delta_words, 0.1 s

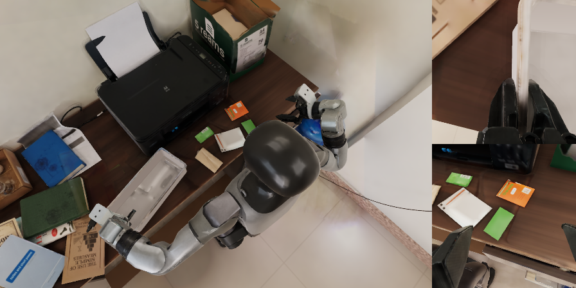R 241 711 470, -71 58 41, 52 2 86, 81. L -322 860 104, -25 94 24, 52 -8 85, 6. Camera 896, 0 91 42, 100 0 0

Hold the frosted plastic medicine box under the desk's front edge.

L left 1 up 20 away 3 tipaway 1 close 6
